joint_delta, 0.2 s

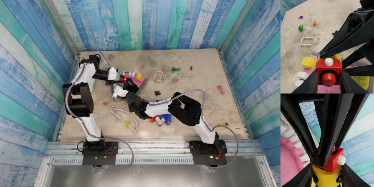R joints 66 128 76 49 52 -58, 352 149 159, 97 24 -4, 15 -48 87, 36. L joints 3 106 83 -63 61 110, 359 176 172, 8 -87 -49, -93 11 -36, 28. Camera -176 59 924, 50 1 -86, -1 -100 -2

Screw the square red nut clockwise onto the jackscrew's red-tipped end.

R500496497500498501464 L500501502493500491520
